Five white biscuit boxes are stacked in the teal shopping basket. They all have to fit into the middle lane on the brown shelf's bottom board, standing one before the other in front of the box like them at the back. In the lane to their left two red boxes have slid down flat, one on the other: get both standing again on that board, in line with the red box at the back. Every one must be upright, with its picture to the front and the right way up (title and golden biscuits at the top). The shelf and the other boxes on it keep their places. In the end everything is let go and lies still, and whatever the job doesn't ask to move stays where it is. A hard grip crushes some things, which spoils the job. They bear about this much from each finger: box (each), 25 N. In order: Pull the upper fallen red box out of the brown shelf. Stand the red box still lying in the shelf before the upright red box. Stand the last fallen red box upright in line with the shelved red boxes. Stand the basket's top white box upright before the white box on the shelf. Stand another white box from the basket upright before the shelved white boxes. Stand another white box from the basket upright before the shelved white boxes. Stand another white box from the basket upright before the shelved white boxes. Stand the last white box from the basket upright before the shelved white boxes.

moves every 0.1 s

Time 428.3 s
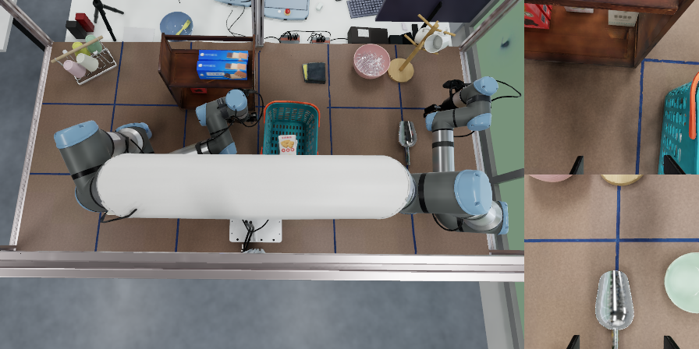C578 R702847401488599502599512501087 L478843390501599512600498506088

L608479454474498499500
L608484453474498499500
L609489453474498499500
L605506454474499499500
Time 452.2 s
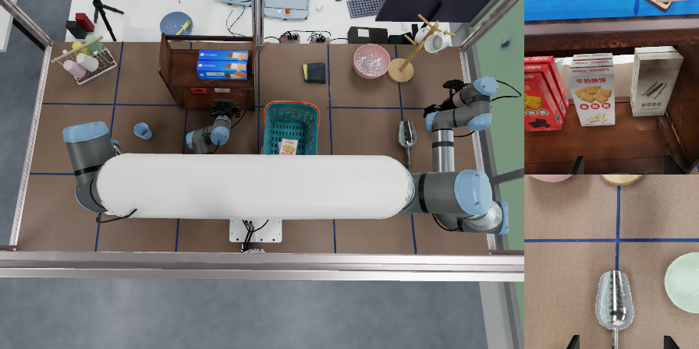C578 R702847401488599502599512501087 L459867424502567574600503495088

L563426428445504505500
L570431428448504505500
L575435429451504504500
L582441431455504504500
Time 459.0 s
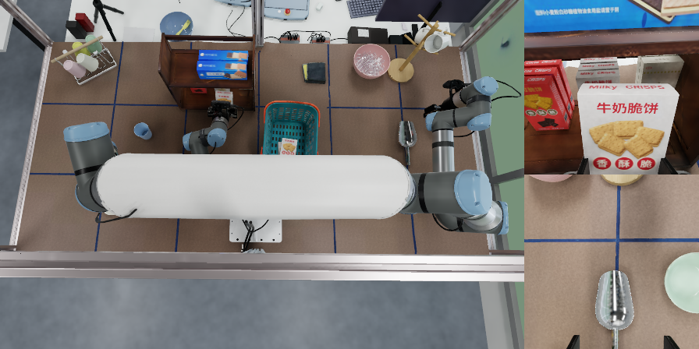C578 R702847401488599502599512501087 L454866423502562578600503495075

L469542557532497496500
L478532548525498497500
L487519533516498498500
L493510521509499499500
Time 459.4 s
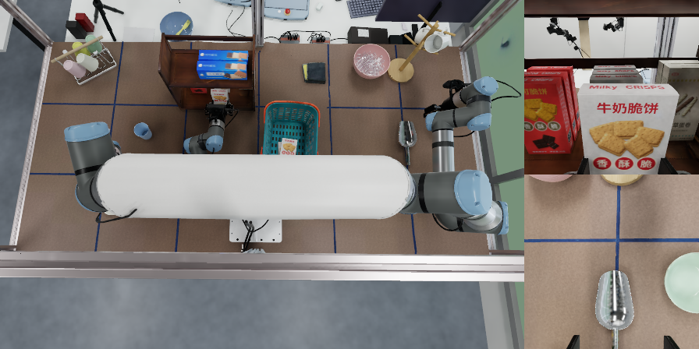C578 R702847401488599502599512501087 L447877437502539592600500498075

L496504513505499499500
L499501507
L500500504
L500499502
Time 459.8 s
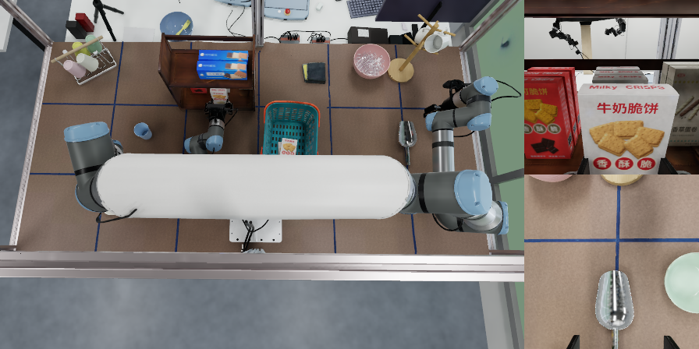C578 R702847401488599502599512501087 L446878440501536593600500499075

hold
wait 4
L500501509
L500503518
L501506529499500501500
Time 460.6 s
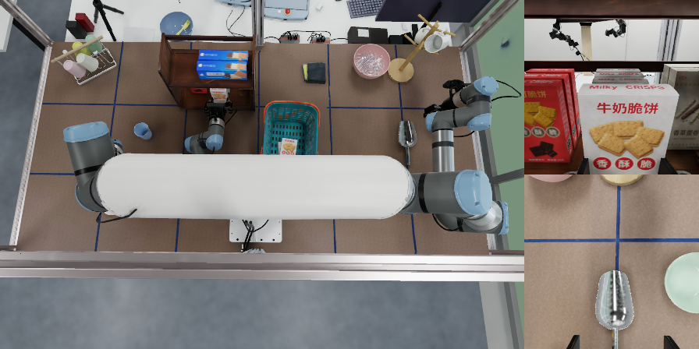C578 R702847401488599502599512501087 L446878442501535593600499499075

L500508537498500501500
L500508538
L500507536
L500507527
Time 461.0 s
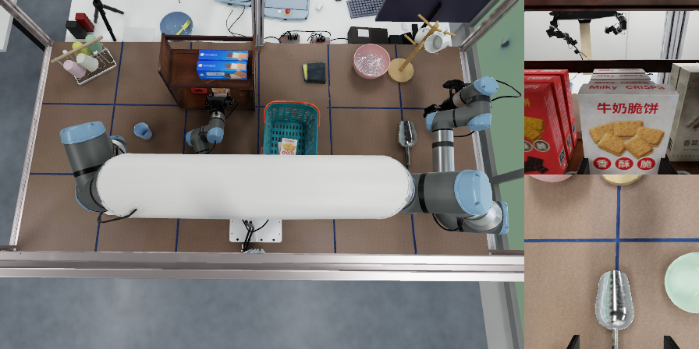C578 R702847401488599502599512501087 L446879450501537593600500499075

L500507517
L500508510
L500509505
L500507502
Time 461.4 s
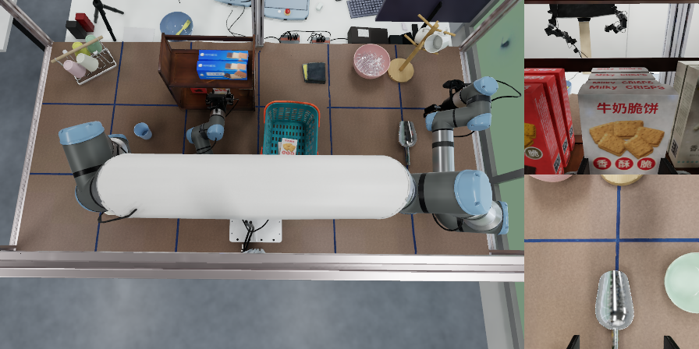C578 R702847401488599502599512501087 L446881454501537593600500499075

L500505501
L500503500
L500502500
hold
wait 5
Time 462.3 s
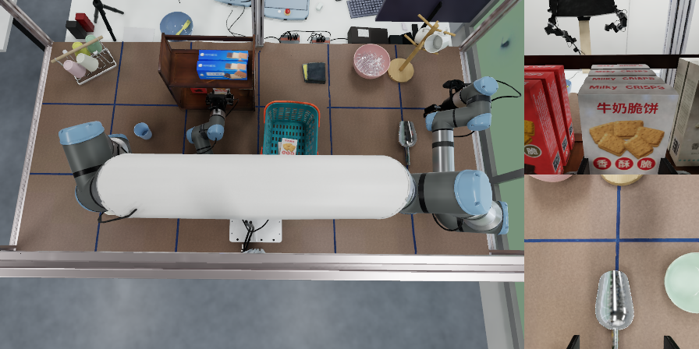C578 R702847401488599502599512501087 L446882454501537593600500499075

L501501500500500500512
L501501500500500500512
L501501500500500500512
L500500500500500500512
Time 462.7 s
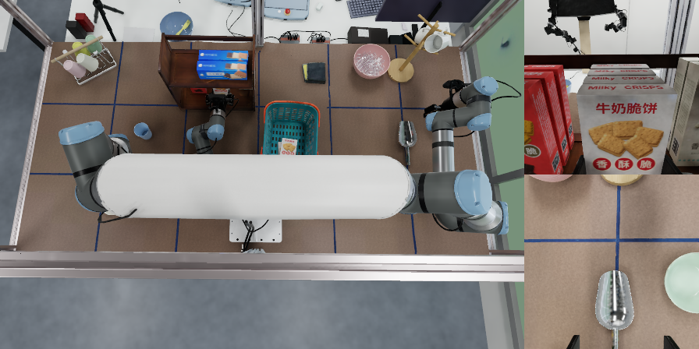C578 R702847401488599502599512501087 L447882454501537593600500499085

L500500489500500500505
L500499478
L499496462
L498493449
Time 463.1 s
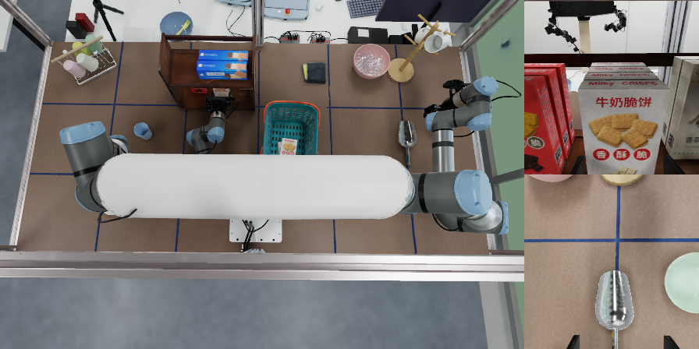C578 R702847401488599502599512501087 L447882449501537593600500499087

L507480435492501500500
L516467425483501501500
L531451424469502502500
L542440426458503503500
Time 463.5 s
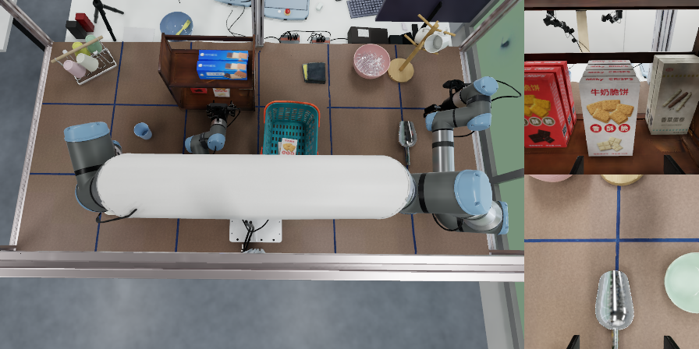C578 R702847401488599502599512501087 L452875433502549587600501497087

L551432428451503504500
L555427430447503504500
L562427430447503504500
L567429430447503504500
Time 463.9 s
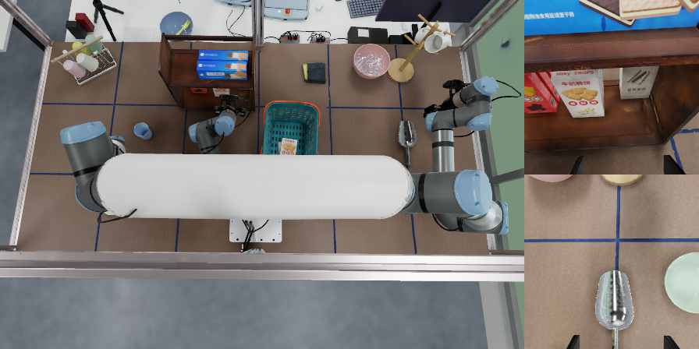C578 R702847401488599502599512501087 L466860417501581559600503494087

L573434430451503504500
L579439431454503503500
L585446432458503503500
L589453434462502503500
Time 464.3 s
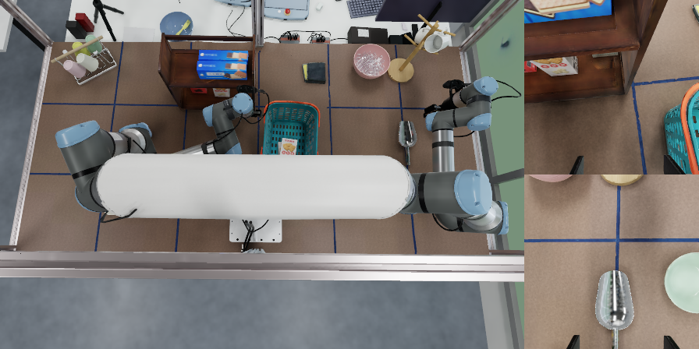C578 R702847401488599502599512501087 L485846400500597524599503490087

L593458435465502503500
L596462437467502502500
L597474437467502502500
L599485436468502502500
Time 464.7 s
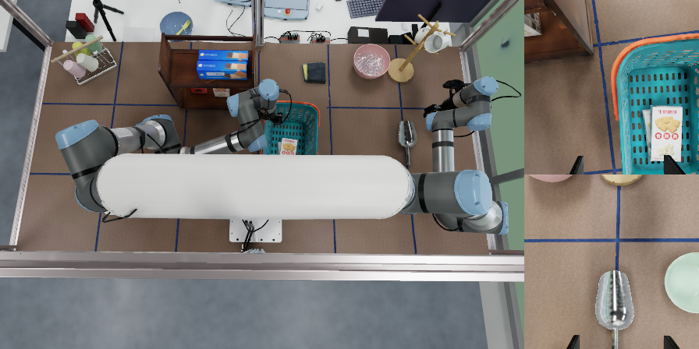C578 R702847401488599502599512501087 L507838385497600495599502487087

L590514440470502502500
L582539445473502502500
L562567456479501502500
L546588466484501501500
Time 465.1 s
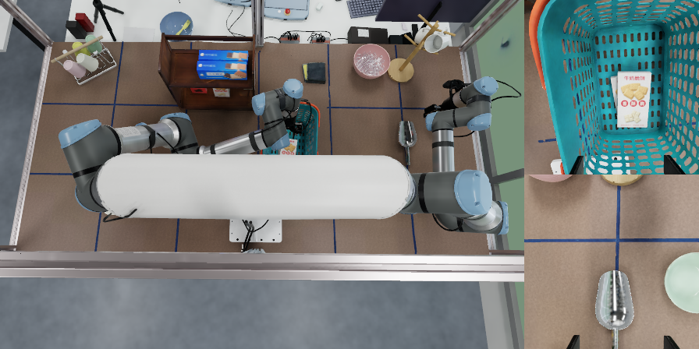C578 R702847401488599502599512501087 L527845372495596473599501486087

L531602475489501501500
L521610481492501501500
L514606486494500500500
L509600489495500500500
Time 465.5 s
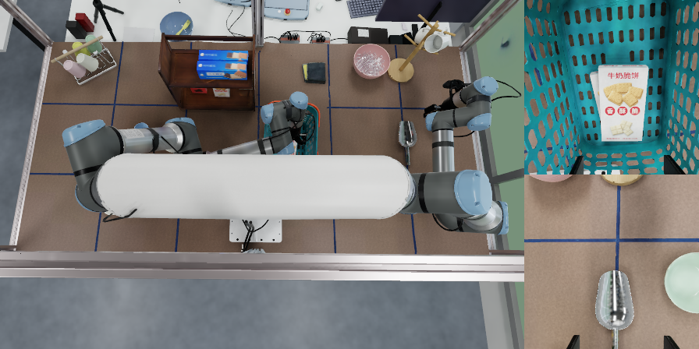C578 R702847401488599502599512501087 L534870367495594465599500485087

L505584492496500500500
L501570495
L500547497
L500528498
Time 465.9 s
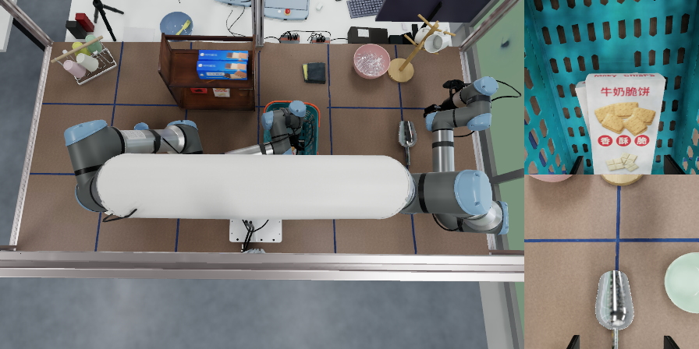C578 R702847401488599502599512501087 L535888365494593463599500485087

L501514499
L500507499
L501503499
hold
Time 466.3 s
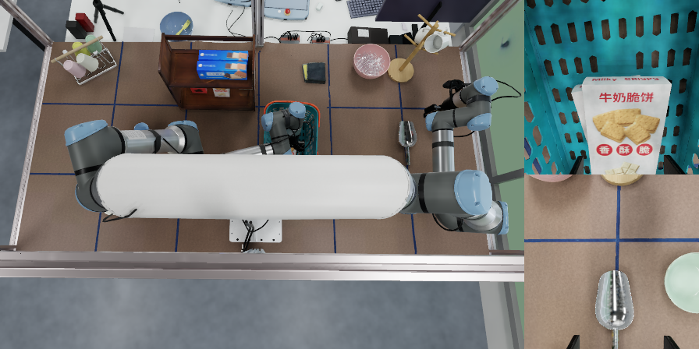C578 R702847401488599502599512501087 L535891365494593463599500485087

hold
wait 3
L500506501
L500514502
L500515502
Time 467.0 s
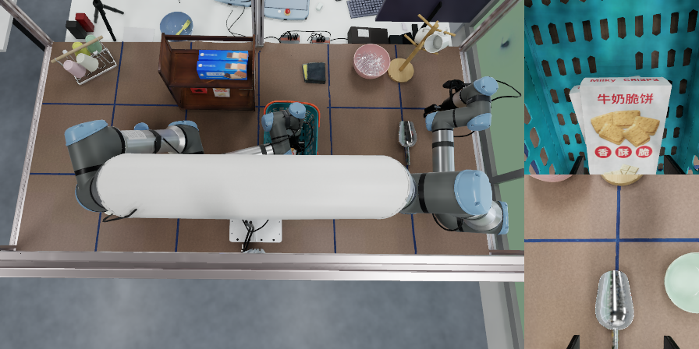C578 R702847401488599502599512501087 L535891365495593462599500485087

L500515501
L500510501501500501487
L500505501501500501487
L500502501501500501487
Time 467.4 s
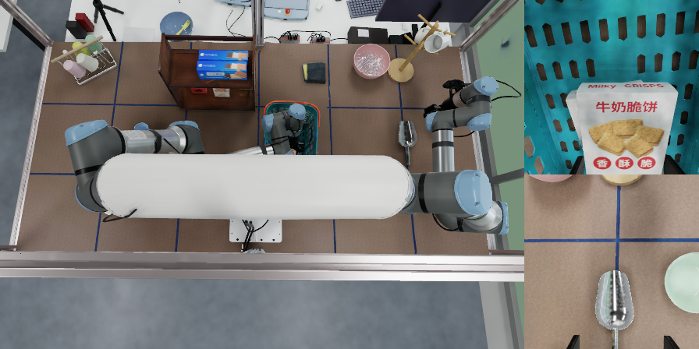C578 R702847401488599502599512501087 L535894365494593463599500485087

hold
L499491501500500500495
L497482501
L493464503
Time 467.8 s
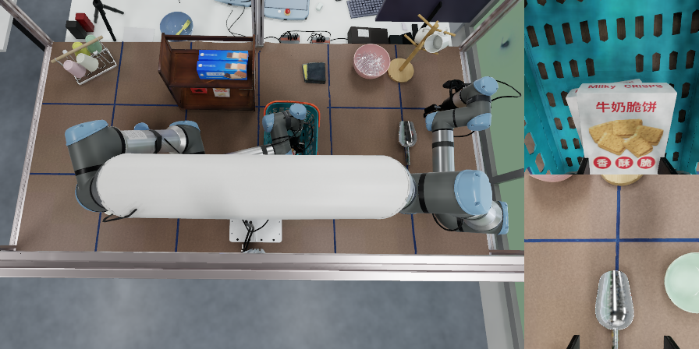C578 R702847401488599502599512501087 L535893365494593463599500485075

L488449505
L482429509
L478414510
L475402512
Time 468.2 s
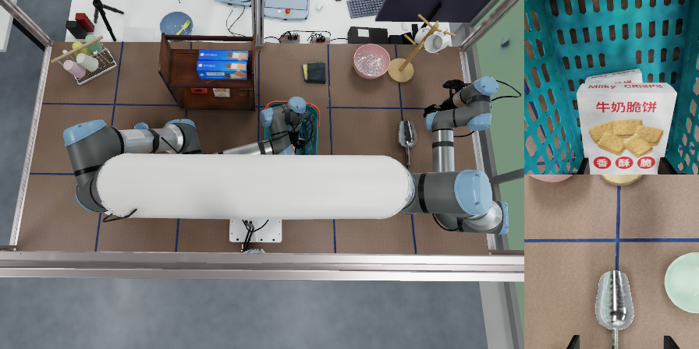C578 R702847401488599502599512501087 L533877367494593463599500485075

L472394513
L471390513
L469389513
L462392516503500500500
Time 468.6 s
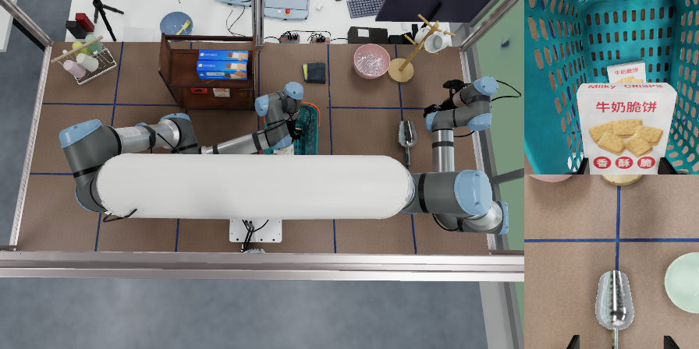C578 R702847401488599502599512501087 L526851370494593463599501485075

L456394520506500499500
L438413527513499499500
L423431533519499498500
L409463538526498498500
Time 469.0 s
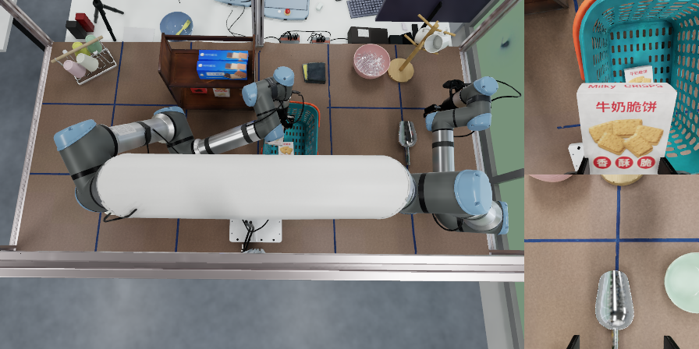C578 R702847401488599502599512501087 L513829376495596471599501485075

L400489542531498498500
L399512546536497497500
L401528550539497497500
L406541555542497496500
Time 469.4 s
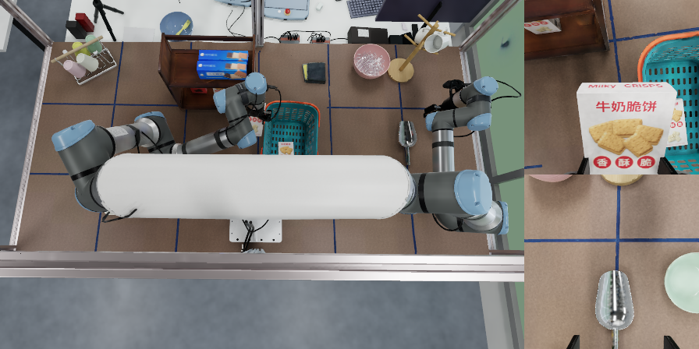C578 R702847401488599502599512501087 L489831387497600499599503487075

L412549556545497496500
L420557560547497496500
L426562562549496495500
L432566564550496495500
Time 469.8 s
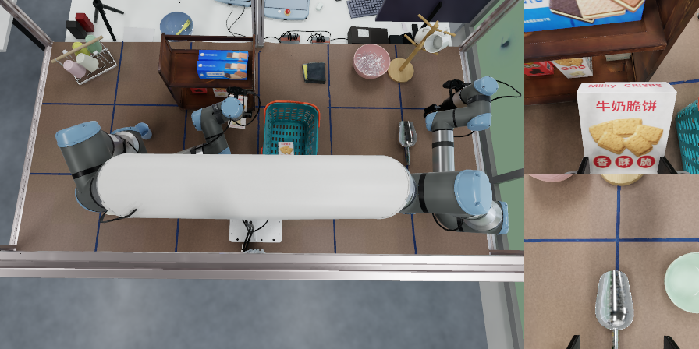C578 R702847401488599502599512501087 L470845402500593537600504491075

L436568565551496495500
L440569567552496495500
L442571568552496495500
L449565566548497496500
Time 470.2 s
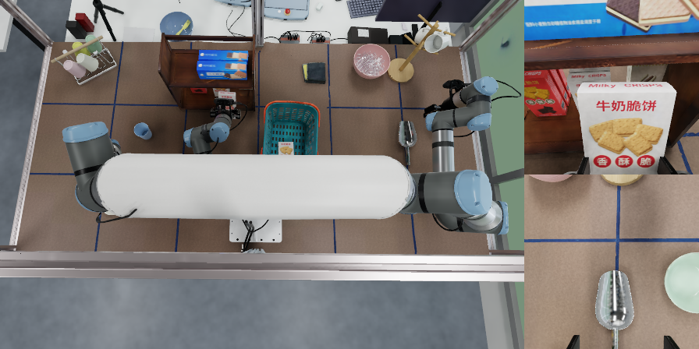C578 R702847401488599502599512501087 L457862419502568573600502495075

L454560564544497496500
L464547554535497497500
L472537546528498498500
L482523531518498499500
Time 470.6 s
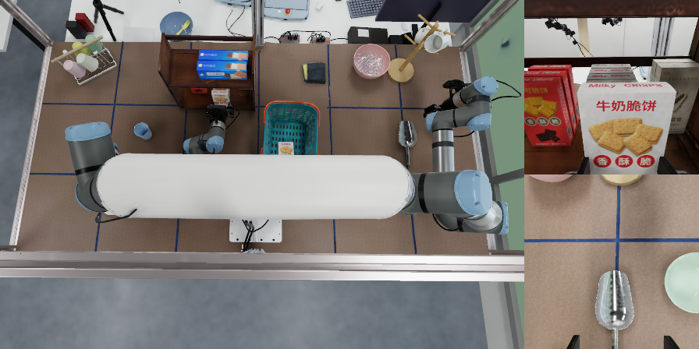C578 R702847401488599502599512501087 L448875433502542591600500498075

L489513519511499499500
L494507510506499500500
L496503505
L498501503
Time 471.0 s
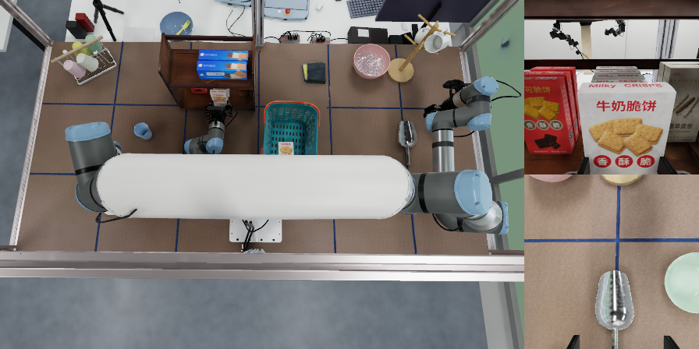C578 R702847401488599502599512501087 L447878436501536593600500499075

L499500502
hold
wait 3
L499503510
L499507521499500500500
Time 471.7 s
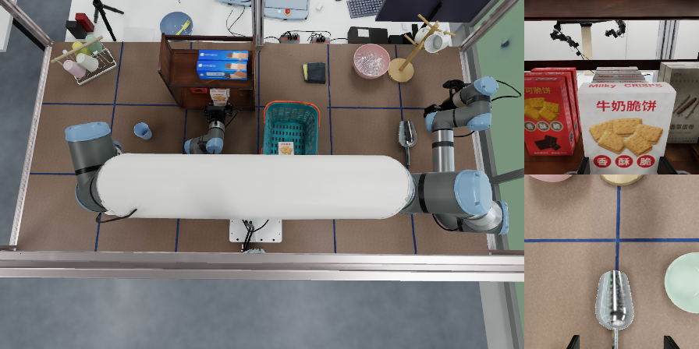C578 R702847401488599502599512501087 L446878437501535594600500499075

L500509529
L500509533
L500509527
L500508518
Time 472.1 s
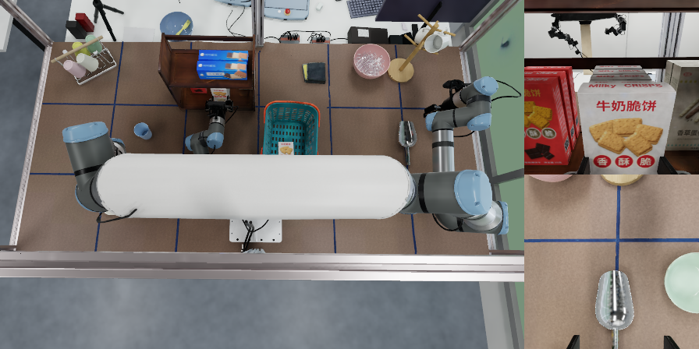C578 R702847401488599502599512501087 L446880444501536593600500499075

L500508511
L500508505
L500506502
L500505501
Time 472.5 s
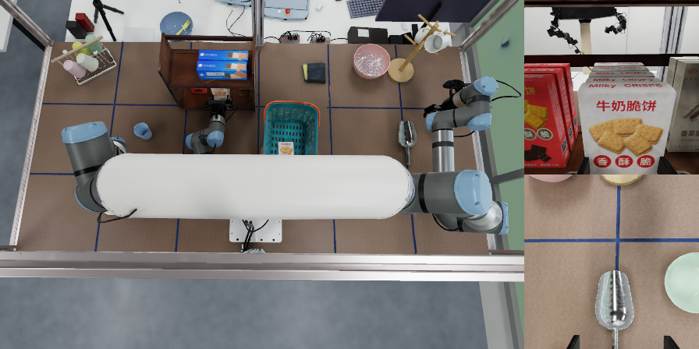C578 R702847401488599502599512501087 L446881446501536593600500499075

L500503500
hold
hold
hold
hold
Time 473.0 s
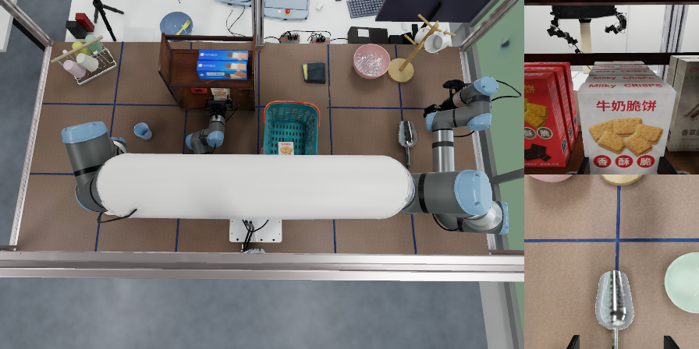C578 R702847401488599502599512501087 L446882446501536593600500499075

L501501500499501500513
L501501501499501500513
L501501501499500500513
L500500501500500500513
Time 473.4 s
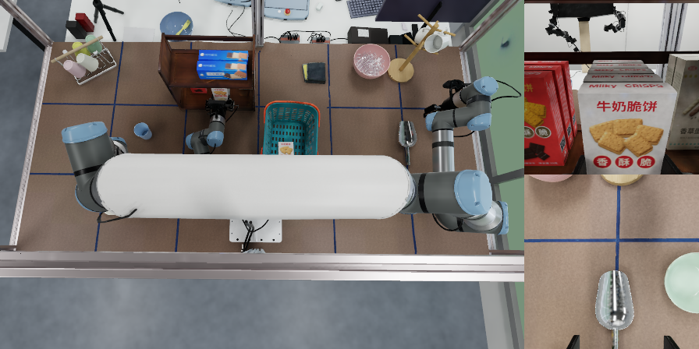C578 R702847401488599502599512501087 L447882446502537593600500498085

L499499490500500500505
L499499479
L501491465498500500500
L504484453496500500500
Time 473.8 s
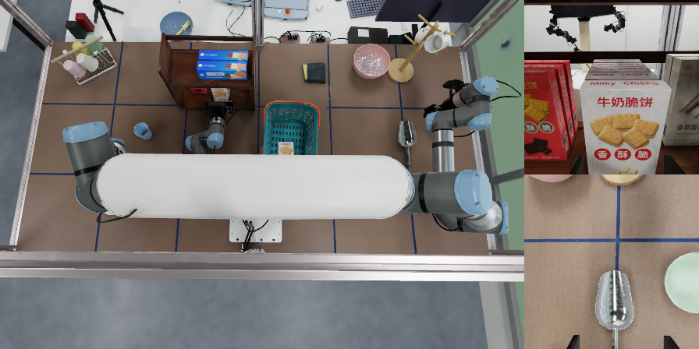C578 R702847401488599502599512501087 L447882442502537593600500498088

L521467448483500500500
L536453446471499500500
L552441447459499500500
L561432446451499500500
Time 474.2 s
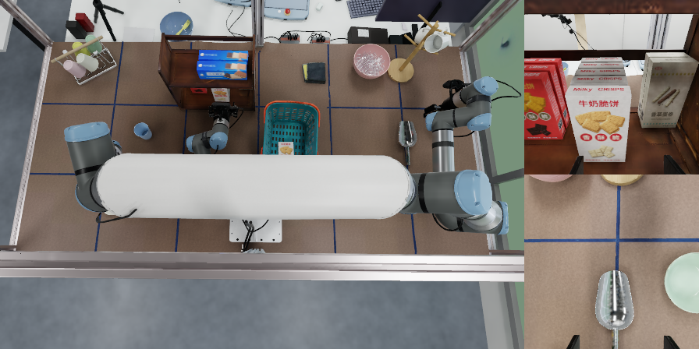C578 R702847401488599502599512501087 L455873430502555583600500498088

L567427446449499500500
L571426443448499500500
L575430440451499500500
L578433437454499500500
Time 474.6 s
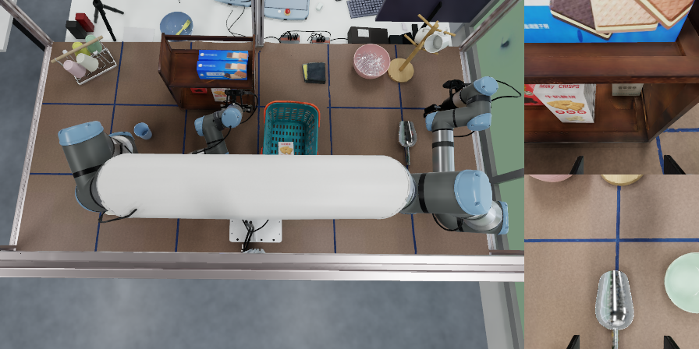C578 R702847401488599502599512501087 L473857417501585553600500499088

L582440435460499500500
L585445433464499500500
L588453432470499500500
L589459431474499500500
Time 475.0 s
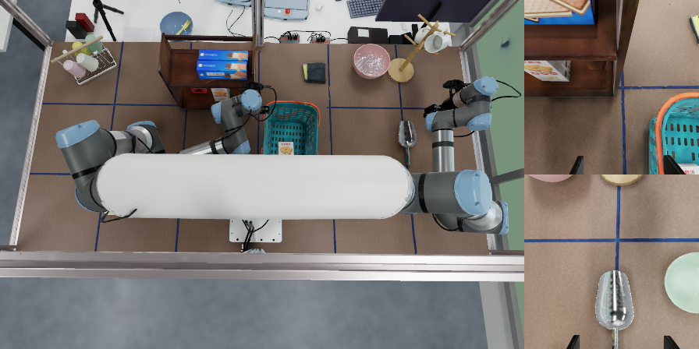C578 R702847401488599502599512501087 L491845403501596526600500499088

L591465429476499500500
L592470427477500500500
L590487427477500500500
L588504427475500500500
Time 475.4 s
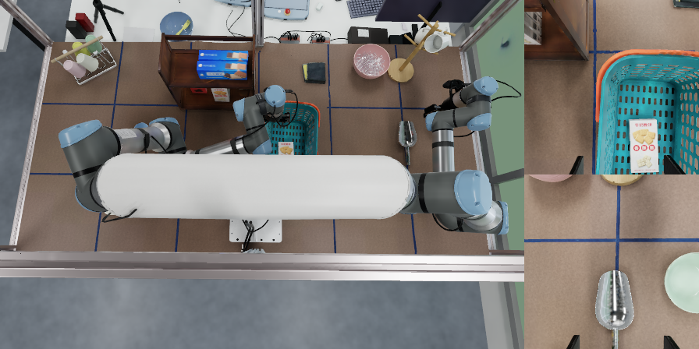C578 R702847401488599502599512501087 L515837384501600504600499500088

L574535436475500501500
L560561444475500501500
L540585457477500500500
L525600468480499500500
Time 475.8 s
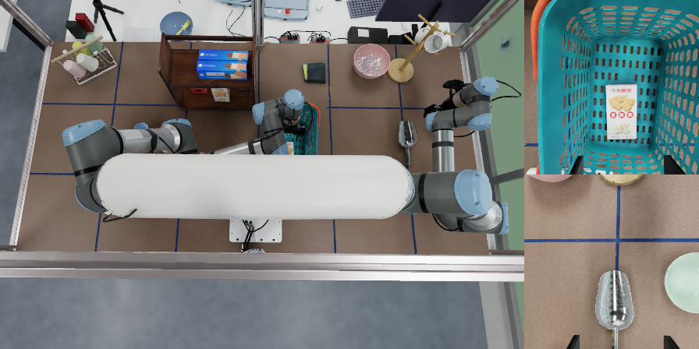C578 R702847401488599502599512501087 L531849371500599484600500500088

L513609476481499500500
L505615481482499501500
L500610485484500501500
L498603487486500501500
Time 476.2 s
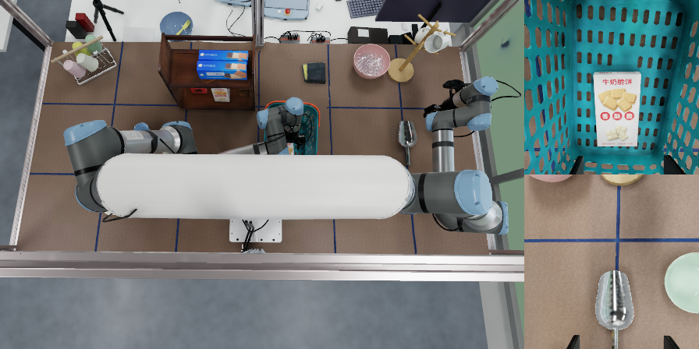C578 R702847401488599502599512501087 L534875366500595469600500500088

L497585490490500500500
L497569493494500500500
L499545495496500500500
L500528497
